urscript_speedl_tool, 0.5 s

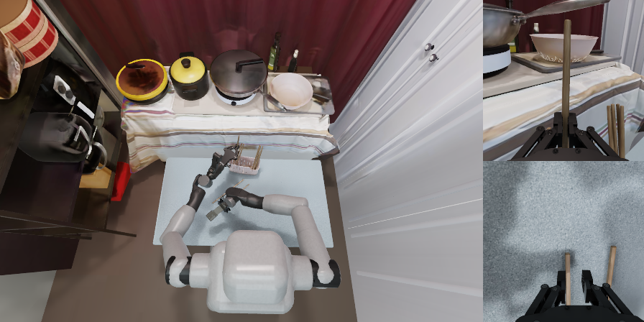R -96 1343 253, -30 95 0, -66 -21 72, 18. L -2 1093 543, 65 -14 75, 76 -1 -66, 5. Camera 1390, 2 92 38, 100 -2 0

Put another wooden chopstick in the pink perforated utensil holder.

speedl(in_tool([-0.020, -0.014, 0.060, 0.00, 0.00, 0.00]), a=5) # right
rq_move(217) # right
speedl(in_tool([-0.143, 0.000, -0.030, 0.00, 0.00, 0.00]), a=5) # left
rq_move(255) # left
